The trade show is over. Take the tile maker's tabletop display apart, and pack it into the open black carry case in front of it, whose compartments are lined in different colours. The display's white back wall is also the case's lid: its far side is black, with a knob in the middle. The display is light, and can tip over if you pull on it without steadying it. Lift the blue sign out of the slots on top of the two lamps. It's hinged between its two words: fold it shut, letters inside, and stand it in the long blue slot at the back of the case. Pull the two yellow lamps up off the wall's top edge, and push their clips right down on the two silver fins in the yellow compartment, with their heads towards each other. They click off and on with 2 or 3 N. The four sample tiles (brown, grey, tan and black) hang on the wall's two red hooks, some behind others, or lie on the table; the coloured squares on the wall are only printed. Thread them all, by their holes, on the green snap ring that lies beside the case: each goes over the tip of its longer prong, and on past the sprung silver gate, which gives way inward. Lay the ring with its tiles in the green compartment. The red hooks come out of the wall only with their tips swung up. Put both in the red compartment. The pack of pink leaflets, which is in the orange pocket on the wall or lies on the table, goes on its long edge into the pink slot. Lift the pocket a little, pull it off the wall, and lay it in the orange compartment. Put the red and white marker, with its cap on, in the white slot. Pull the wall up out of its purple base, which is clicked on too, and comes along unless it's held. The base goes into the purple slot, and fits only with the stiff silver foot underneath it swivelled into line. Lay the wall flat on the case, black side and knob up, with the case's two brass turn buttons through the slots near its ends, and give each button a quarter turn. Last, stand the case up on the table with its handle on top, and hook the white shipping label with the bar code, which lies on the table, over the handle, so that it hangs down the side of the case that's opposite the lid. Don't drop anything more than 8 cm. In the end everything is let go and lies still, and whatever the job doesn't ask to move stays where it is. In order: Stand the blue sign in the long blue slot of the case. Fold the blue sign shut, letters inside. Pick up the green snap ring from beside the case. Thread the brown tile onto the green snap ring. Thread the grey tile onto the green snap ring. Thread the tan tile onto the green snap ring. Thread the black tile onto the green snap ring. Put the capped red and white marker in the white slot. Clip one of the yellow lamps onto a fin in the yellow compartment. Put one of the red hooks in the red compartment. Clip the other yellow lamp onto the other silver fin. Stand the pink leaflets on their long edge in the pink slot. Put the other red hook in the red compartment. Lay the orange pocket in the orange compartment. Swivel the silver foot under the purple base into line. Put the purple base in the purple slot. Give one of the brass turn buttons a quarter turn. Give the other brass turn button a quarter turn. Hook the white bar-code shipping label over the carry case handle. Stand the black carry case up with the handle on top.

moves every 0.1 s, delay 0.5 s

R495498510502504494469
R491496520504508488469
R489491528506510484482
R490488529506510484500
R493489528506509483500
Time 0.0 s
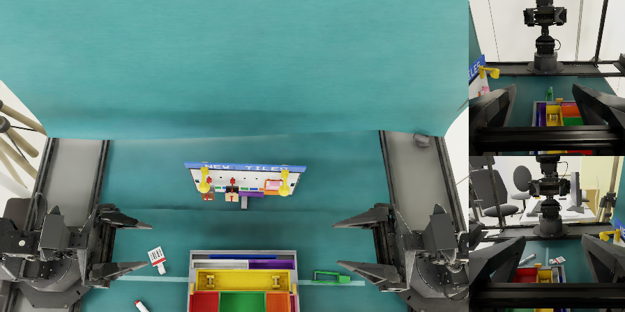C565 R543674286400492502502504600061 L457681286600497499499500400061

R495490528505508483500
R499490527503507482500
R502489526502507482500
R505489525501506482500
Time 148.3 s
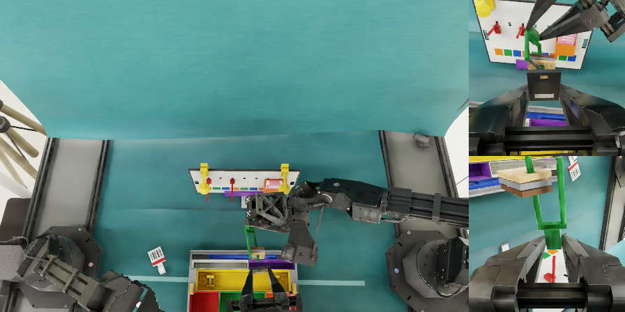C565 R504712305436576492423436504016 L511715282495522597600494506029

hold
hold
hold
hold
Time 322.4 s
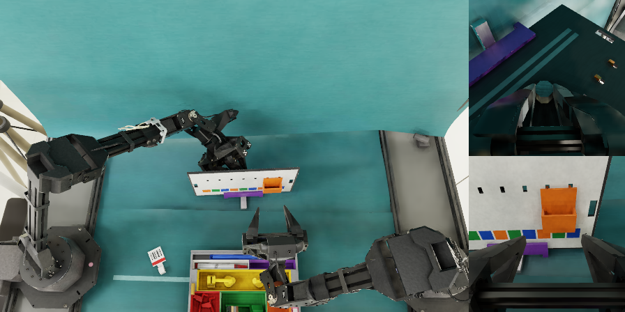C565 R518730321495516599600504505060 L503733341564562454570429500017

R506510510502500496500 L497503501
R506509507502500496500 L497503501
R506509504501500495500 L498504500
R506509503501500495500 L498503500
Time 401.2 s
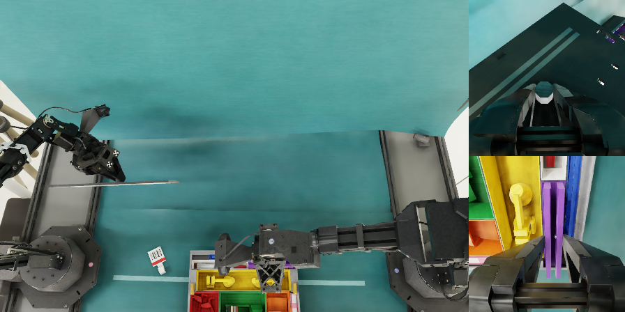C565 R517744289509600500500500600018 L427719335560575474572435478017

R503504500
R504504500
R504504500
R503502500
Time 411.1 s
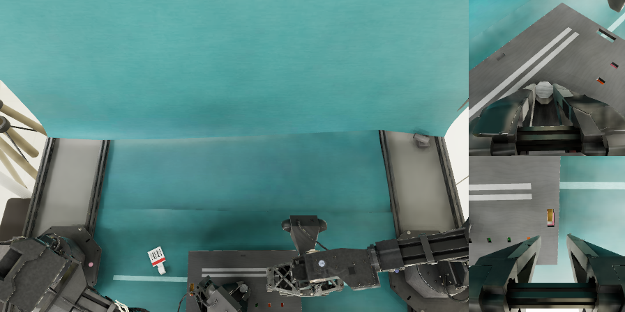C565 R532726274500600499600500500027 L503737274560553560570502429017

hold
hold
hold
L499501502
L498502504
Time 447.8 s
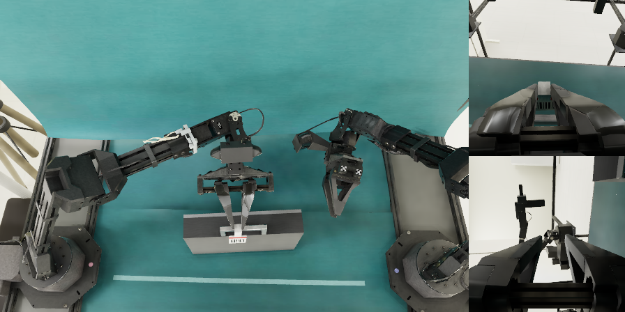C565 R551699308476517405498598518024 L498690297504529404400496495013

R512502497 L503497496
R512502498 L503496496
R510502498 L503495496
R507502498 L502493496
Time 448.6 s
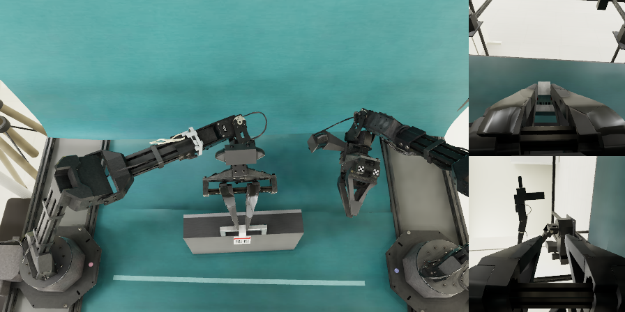C565 R558699308476518405498598519024 L500694297504527404400497495013

R501501499 L499493497
L499493499
L499494499
L499496499
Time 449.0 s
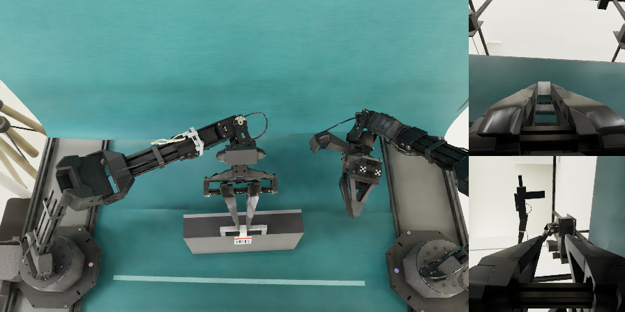C565 R559699307476517404499598518024 L501694297504528404400497495013

L499497500
hold
hold
hold
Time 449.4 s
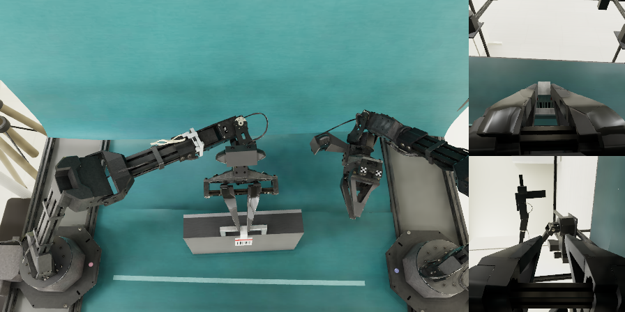C565 R559699307476517404500598517024 L501693296504528404400498495013

hold
L500503504
L500505506
L500507509
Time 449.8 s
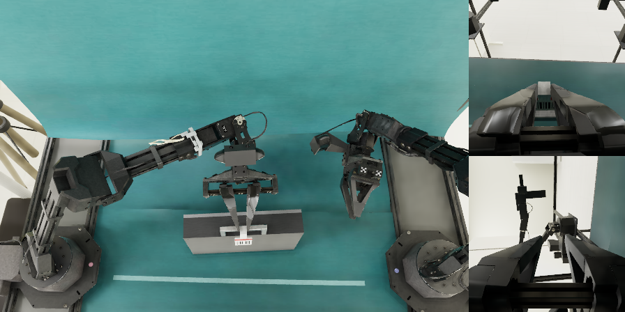C565 R559699307476517404500598517024 L500692296504528404400499495013

L500510511
L500513514
L501515516499499501490
L501514512
L501512509
L501510506
L501510505
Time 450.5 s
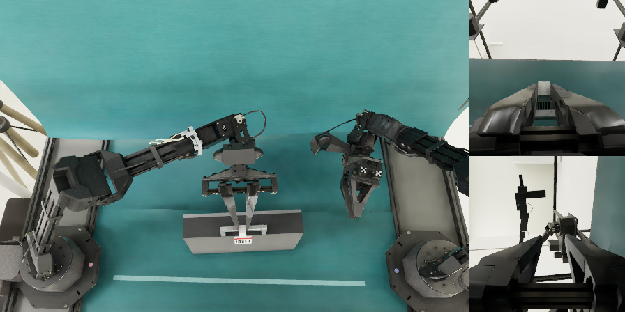C565 R559699307476517404500598517024 L500692298504528404400501496013

L501510505
L501507505
L500506503
L500507501
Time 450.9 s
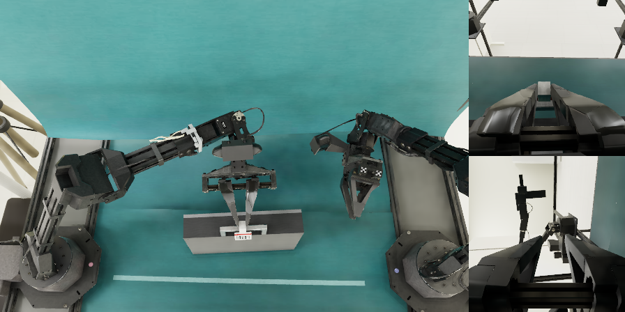C565 R559699307476517404500598517024 L500693299505528404400502496013

L500509500
L500511500
L500512499
L500512499
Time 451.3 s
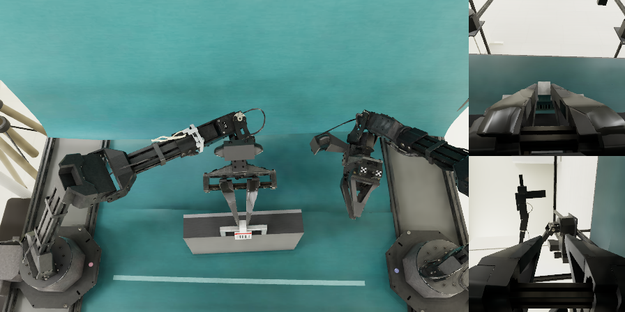C565 R559699307476517404500598517024 L500695300504527404400500496013

L500509499
L499507499
L499505498
L499504499
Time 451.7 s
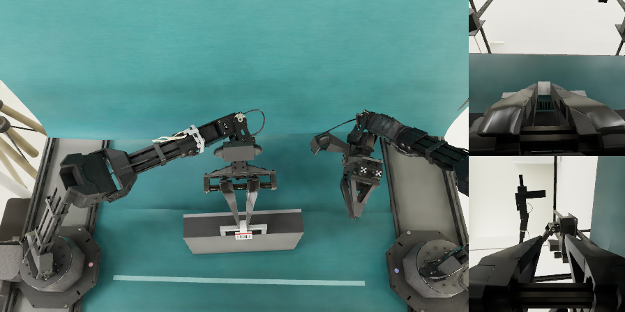C565 R559699307476517404500598517024 L500697301505528404400501496013

L499504499
L499504499
L500503499
L500503500
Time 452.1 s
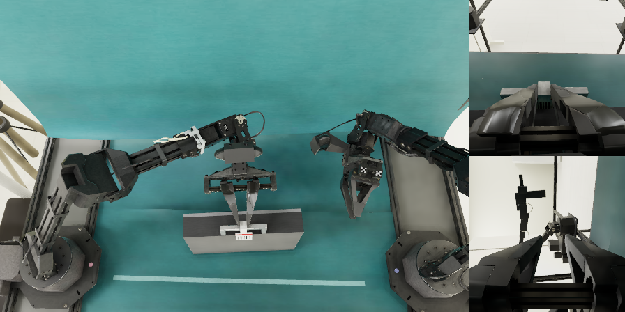C565 R559699307476517404500598517024 L500698301505528404400501496013

L499502501
L499502501
hold
L499502501
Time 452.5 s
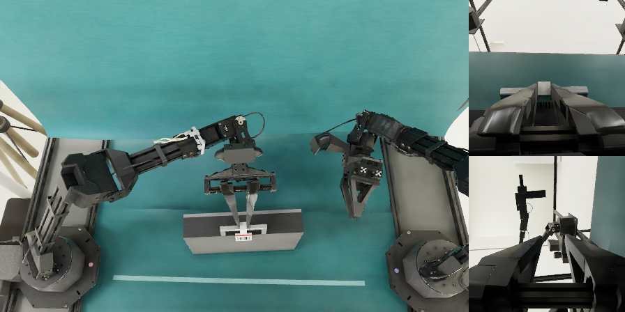C565 R559699307476517404500598517024 L500699300504527404400501496013

L499502500501500501518
L499502500501500501518
L500502500501500501514
hold
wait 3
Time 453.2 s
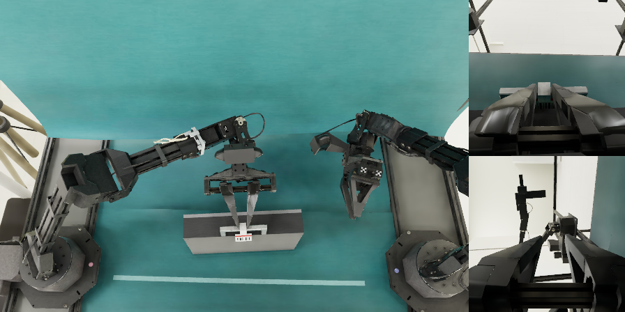C565 R559699307476517404500598517024 L500699300504526404400500496027

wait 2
L500494504
L500487508
L500482512
L500477513
L501475512
L501475511
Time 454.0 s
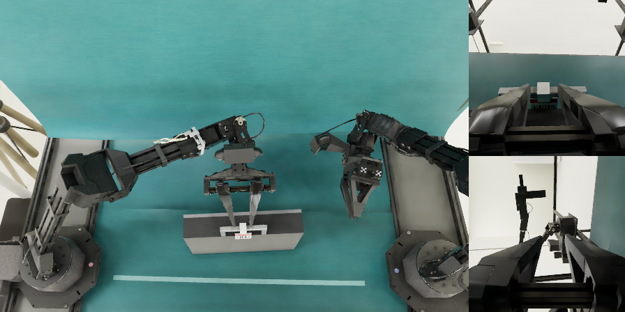C565 R559699307476517404500598517024 L500699300504527404400500496029

L501481506
L501488503
L501493500
L501495500
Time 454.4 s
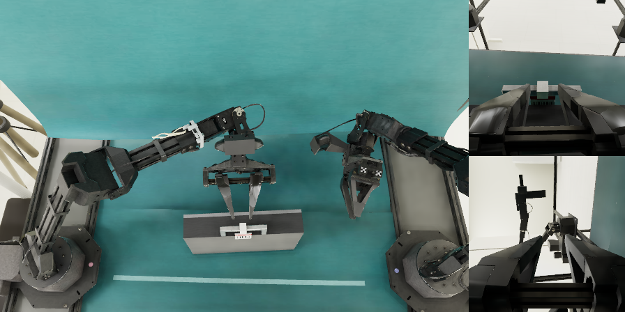C565 R559699307476517404500598517024 L500694305504528404400498495029

L500494500
L501494499
L501495499
L500497499
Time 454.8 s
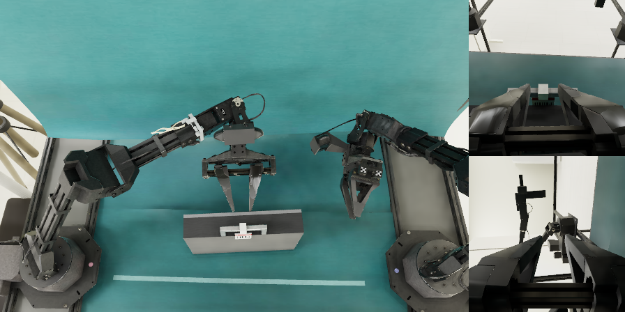C565 R559699307476517404500598517024 L500690306504528404400498495029

hold
hold
hold
hold
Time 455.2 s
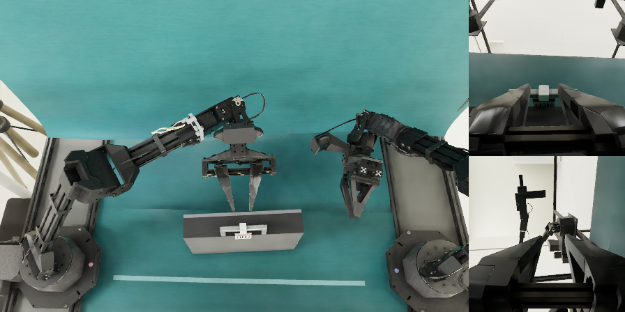C565 R559699307476517404500598517024 L500689306504528404400499495029

hold
hold
hold
hold
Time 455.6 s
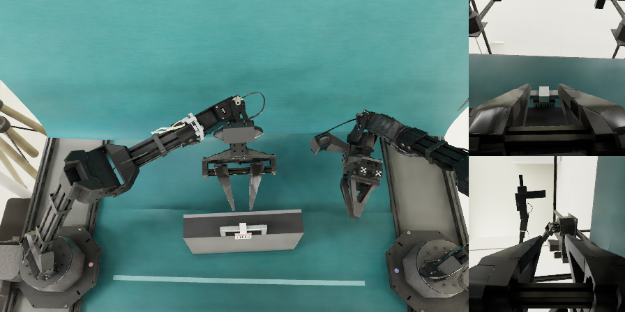C565 R559699307476517404500598517024 L500689306504528404400499495029

hold
hold
hold
hold
